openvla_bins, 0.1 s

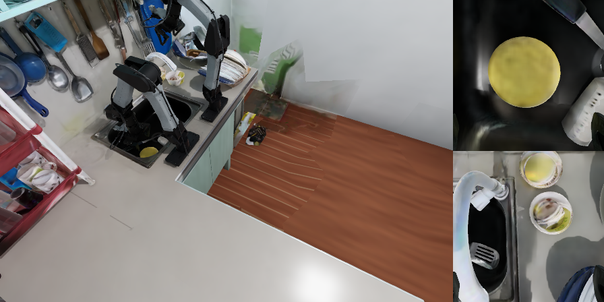R -282 -548 1045, -39 37 84, 47 -71 53, 98. L -436 -48 1109, 4 61 79, 30 -77 57, 98. Camera 962, 0 -60 -80

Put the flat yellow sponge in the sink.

128 128 128 128 128 128 255 126 119 114 128 128 128 255
